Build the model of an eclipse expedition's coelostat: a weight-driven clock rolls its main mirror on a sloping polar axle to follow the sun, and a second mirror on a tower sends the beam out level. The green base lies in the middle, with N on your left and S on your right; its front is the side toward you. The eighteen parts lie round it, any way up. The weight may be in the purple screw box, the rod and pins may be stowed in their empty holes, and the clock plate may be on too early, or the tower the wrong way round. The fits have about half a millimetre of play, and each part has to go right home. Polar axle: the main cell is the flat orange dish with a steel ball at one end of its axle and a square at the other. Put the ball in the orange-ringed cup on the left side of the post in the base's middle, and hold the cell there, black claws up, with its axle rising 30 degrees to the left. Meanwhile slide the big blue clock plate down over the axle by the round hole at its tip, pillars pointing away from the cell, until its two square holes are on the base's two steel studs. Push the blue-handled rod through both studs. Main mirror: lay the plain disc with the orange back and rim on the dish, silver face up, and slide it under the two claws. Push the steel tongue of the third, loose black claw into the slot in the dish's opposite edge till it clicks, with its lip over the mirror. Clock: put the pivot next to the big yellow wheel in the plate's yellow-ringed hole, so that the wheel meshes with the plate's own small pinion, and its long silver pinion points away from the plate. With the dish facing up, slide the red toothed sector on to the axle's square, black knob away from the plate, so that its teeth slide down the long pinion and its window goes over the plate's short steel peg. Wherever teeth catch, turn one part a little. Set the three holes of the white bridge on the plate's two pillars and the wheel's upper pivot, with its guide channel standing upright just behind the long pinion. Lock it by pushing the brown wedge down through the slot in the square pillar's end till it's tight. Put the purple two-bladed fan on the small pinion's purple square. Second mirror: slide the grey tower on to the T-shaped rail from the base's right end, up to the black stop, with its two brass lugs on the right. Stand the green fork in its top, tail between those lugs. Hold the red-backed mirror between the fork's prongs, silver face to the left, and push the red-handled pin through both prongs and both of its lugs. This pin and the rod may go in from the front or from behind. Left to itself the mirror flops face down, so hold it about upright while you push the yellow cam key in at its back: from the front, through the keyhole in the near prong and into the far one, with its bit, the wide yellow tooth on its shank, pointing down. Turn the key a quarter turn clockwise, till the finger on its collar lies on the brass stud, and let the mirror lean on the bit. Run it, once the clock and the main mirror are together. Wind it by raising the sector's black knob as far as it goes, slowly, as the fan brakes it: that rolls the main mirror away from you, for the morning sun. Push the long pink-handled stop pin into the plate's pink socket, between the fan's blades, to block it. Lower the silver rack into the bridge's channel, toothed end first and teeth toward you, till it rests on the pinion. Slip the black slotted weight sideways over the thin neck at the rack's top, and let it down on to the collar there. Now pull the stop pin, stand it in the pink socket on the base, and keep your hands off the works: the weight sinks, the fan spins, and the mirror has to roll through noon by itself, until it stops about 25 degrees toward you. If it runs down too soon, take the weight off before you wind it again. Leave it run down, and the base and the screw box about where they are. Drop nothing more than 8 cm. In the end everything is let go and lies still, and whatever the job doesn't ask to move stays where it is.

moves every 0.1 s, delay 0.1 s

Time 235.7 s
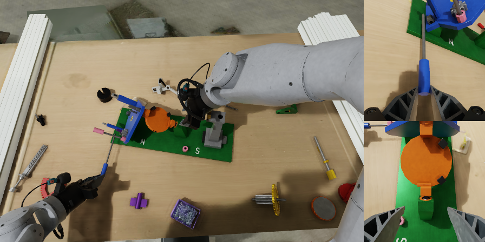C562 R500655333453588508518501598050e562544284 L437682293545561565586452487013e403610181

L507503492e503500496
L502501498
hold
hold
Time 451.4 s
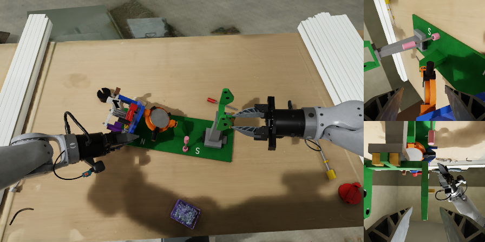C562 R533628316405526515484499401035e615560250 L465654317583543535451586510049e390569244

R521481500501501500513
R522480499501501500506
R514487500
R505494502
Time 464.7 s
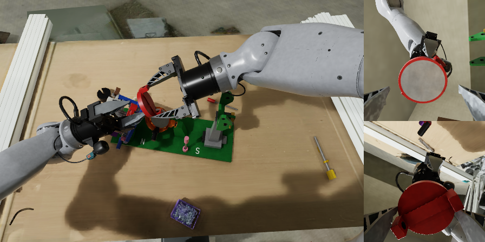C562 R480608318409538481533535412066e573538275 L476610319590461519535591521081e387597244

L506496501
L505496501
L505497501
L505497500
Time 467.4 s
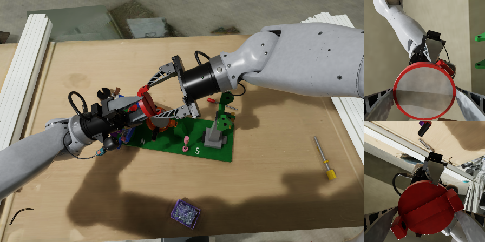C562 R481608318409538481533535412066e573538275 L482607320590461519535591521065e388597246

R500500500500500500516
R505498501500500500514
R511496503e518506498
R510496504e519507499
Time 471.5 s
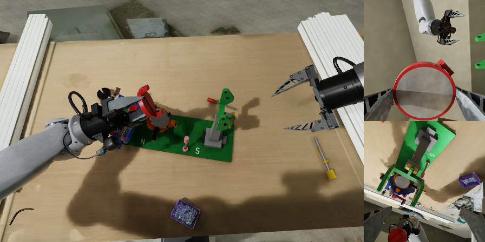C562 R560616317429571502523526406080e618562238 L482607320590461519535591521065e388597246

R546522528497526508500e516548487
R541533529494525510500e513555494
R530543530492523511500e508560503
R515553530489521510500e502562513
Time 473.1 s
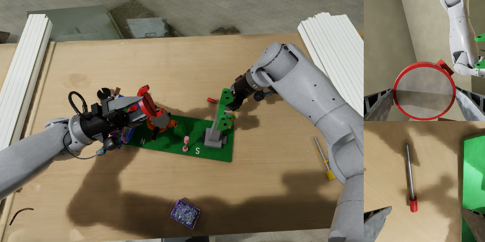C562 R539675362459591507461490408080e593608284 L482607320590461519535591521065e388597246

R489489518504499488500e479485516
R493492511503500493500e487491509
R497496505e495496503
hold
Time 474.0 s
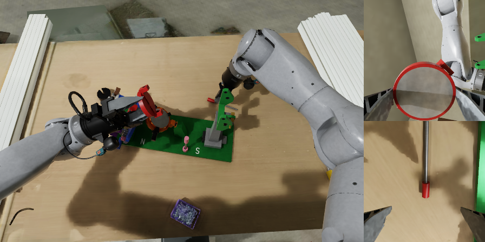C562 R535671369472595511462500407077e585603291 L482607320590461519535591521065e388597246

R498511500499500500490
R497511499499500500482
R496513500500500500483
R497511499500500500490e497498502
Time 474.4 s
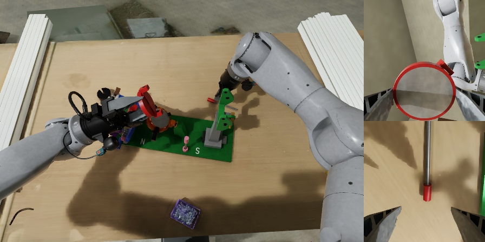C562 R534675369473596511462500407054e584604291 L482607320590461519535591521065e388597246

R497511499499500501490e496498502
R500511502500500499491
R499508502500500500494
R496511499
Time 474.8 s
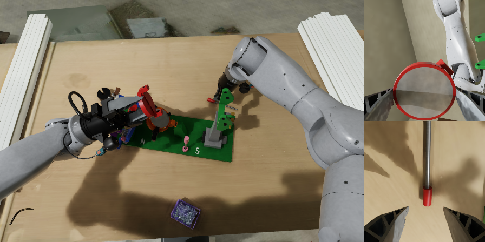C562 R533679369472595511462500407040e582605292 L482607320590461519535591521065e388597246

R497514500
R497511499
R497510500
R496512501
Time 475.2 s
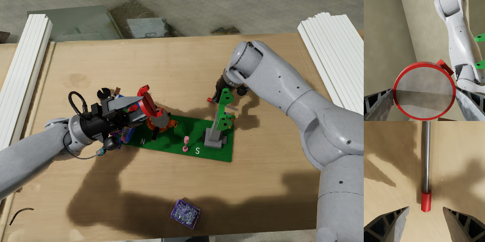C562 R532683370472595511462500407039e580606292 L482607320590461519535591521065e388597246

R495516500
R495516500
R497510499499500500461
R498505499499500500461
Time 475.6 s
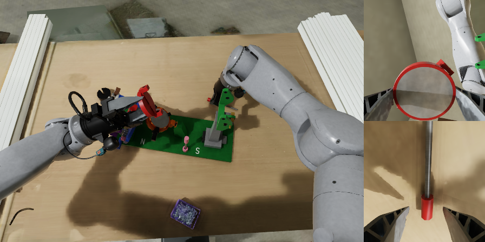C562 R530687370472595511462500407032e578608293 L482607320590461519535591521065e388597246

R500502499500500500476
R500501499500500500488
R500502499500500500488
R501502499500500500488
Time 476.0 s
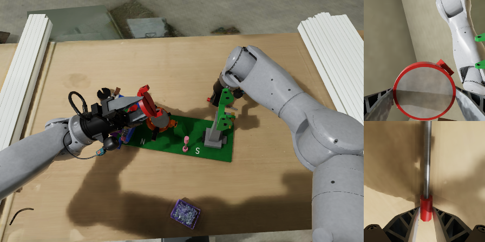C562 R530688370472596511463500407013e577609293 L482607320590461519535591521065e388597246

R501490499
R501479499
R501471502
R501470502
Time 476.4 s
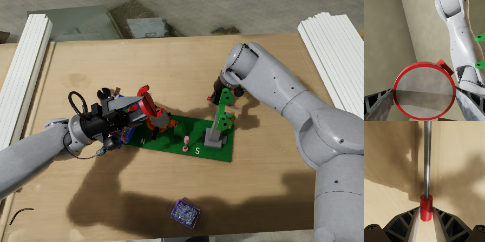C562 R530683370472596510463499407013e579606293 L482607320590461519535591521065e388597246

R501462501
R502453501
R502447503
R502448503
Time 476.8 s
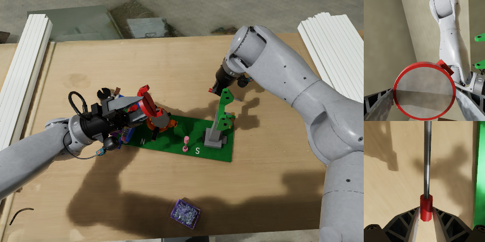C562 R530668369472596510463499407013e581599293 L482607320590461519535591521065e388597246

R501448503
R501448503
R501467503e501476500
R502487502e501487500
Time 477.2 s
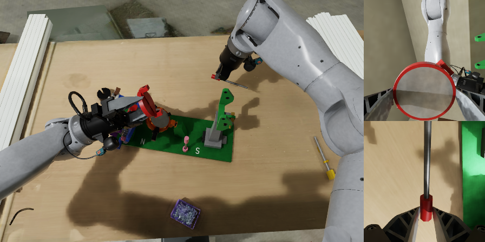C562 R529649370472595510463499407014e583590293 L482607320590461519535591521065e388597246

R504499501
hold
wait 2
R499498500501499500490e500498500
R495490499502495500490e502493499
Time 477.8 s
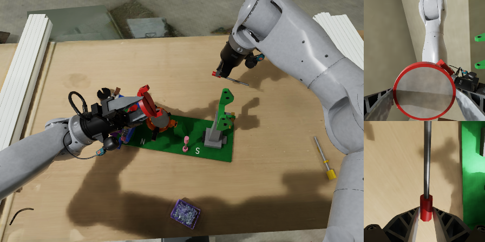C562 R530647370472596511463500407014e583586293 L482607320590461519535591521065e388597246

R489478496505489501490e503486498
R484467493508483501490e505479496
R481460488510478500490e507473493
R480455482510475500490e508467490
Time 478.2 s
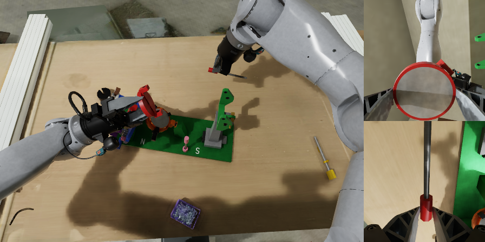C562 R525638368469594513481507402014e584580292 L482607320590461519535591521065e388597246

R480453474511472499490e509463487
R483454466511469498490e511461482
R486457456510467498490e512460478
R490462450509467497490e513461474
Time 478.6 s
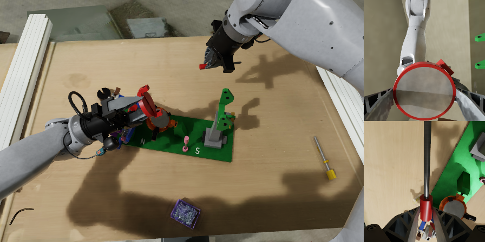C562 R516621356465593512523521405014e588567286 L482607320590461519535591521065e388597246

R495467444507467497490e513462471
R500473440505468497490e513465468
R506479438504469497490e514468465
R508484436503470497490e513472463
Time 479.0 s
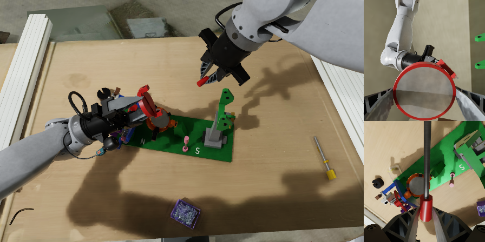C562 R514610332464593502565526429014e593553275 L482607320590461519535591521065e388597246

R511489437502473498490e513476463
R512492439501475499490e512481463
R513495444500477499490e511485466
R512497449499480500490e509489469
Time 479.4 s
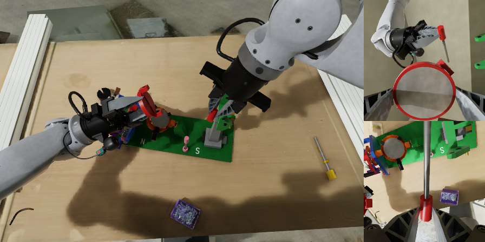C562 R517606307468594489588526460014e597544262 L482607320590461519535591521065e388597246

R511498456499483501490e508492473
R510499464499487501490e507495478
R507499474499490500490e505497484
R504500485499494500490e503498491
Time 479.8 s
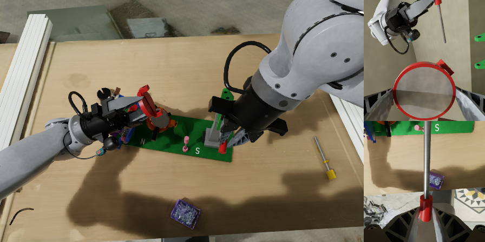C562 R521606290470593480595526481013e600541252 L482607320590461519535591521065e388597246

R501500494e501499496
R500500498
hold
hold
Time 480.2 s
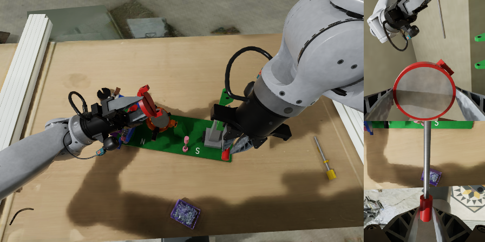C562 R522606287471593479595526484014e601541251 L482607320590461519535591521065e388597246

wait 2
R500503499e502503502
R500512498499499499490e506511511
R499522497499497499490e510522521
R498530496498497500490e514532527
R498533496e516539527
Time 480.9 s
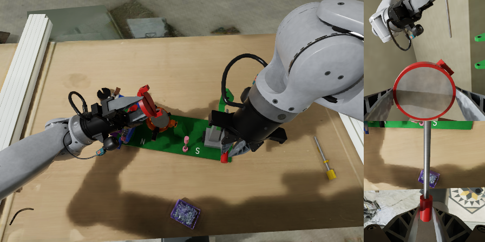C562 R522612287473594479596524486014e603546255 L482607320590461519535591521065e388597246

R499533497e516542523
R500529498499501502490e514540517
R500523499499503502490e512534510
R500514499499503502490e508522505
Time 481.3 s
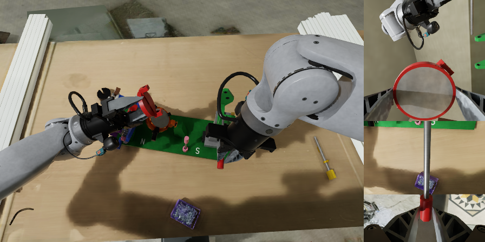C562 R522623287472594479596525485014e609560263 L482607320590461519535591521065e388597246

R500506499e503510502
hold
hold
hold
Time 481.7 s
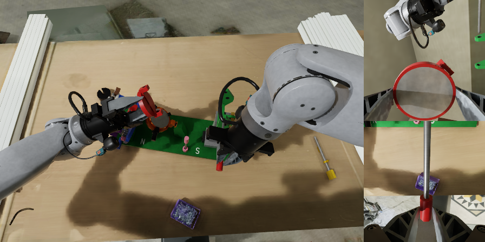C562 R522626287471593479595526483014e610564263 L482607320590461519535591521065e388597247

hold
L501500501e501500502
L503501506499500501490e501500504
L505503513496499501490e502500507
L508504519494498502490e503500510
L511506523492498503490e504499512
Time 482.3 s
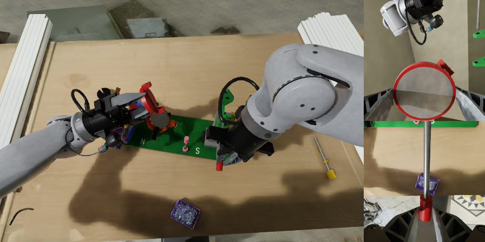C562 R522626287471593479595526483014e610565264 L484608324590463522534592518065e389597249

L513507526490498504490e506498515
L516508527489498504490e507497517
L519509527488499505490e508496519
L521511526486500506490e510495521
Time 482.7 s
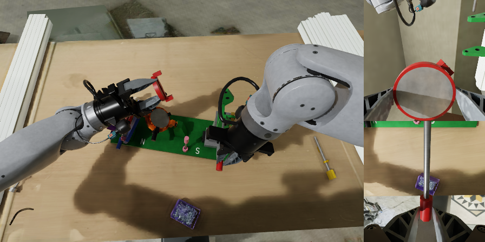C562 R522626287471593479595526483014e610565264 L489611335591472530528596504065e391596255

L523511525485501506490e511494522
L526512521485503506490e513492524
L528512516484505507490e515490524
L528511511484506508490e515489523
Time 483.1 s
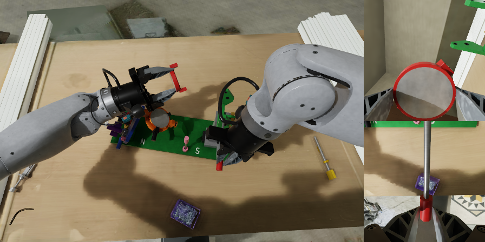C562 R522626287471593479595526483014e610565264 L499617344594488533519596481065e396593263

L529508506485507508490e516487522
L529506501485508507490e517486521
L529504495485509507490e518485520
L528502491486510507490e518484519
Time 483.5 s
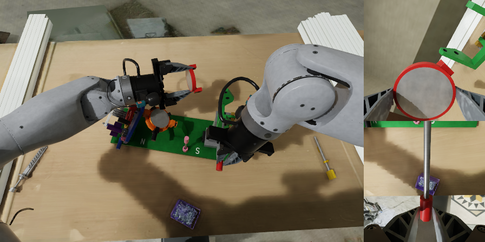C562 R522626287471593479595526483014e610565264 L510621346597506524505590457065e402588272

L526499488488511507490e519484517
L524496486489511507490e518484515
L521494484490511506490e518484513
L519493482491511505490e517484512
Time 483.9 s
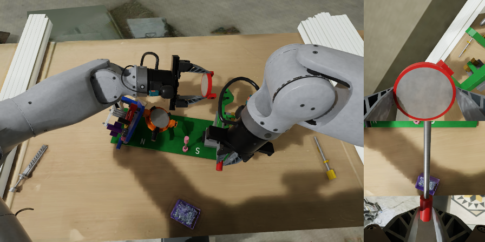C562 R522626287471593479595526483014e610565264 L520621340598518506489580441065e409582278

L516493483492510505490e516485510
L514492484494509504490e514487508
L511492486495507503490e512489506
L508494489496506503490e509491504
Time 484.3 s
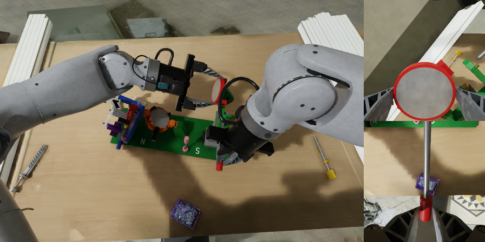C562 R522626287471593479595526483014e610565264 L526618333597524491476572434065e415577282

L505495492498505502490e507493503
L503497496e505496502
Le502498501
hold
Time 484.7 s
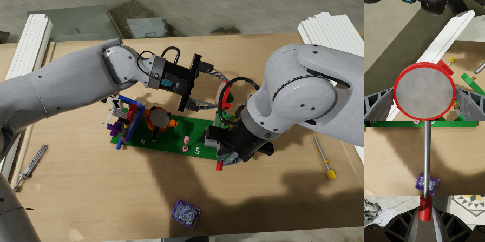C562 R522626287471593479595526483014e610565264 L528616330595526485471569434065e418575283

hold
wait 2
L500504499497500500490e501502501
L500513498493499501490e502505502
L499518498492498502490e502507503
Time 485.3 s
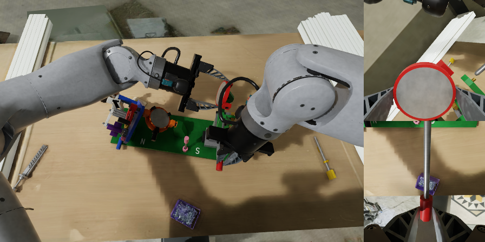C562 R522626287471593479595526483014e610565264 L528617329595525484471567432065e418575284

L499512499495499501490e501505502
L500504500
hold
hold
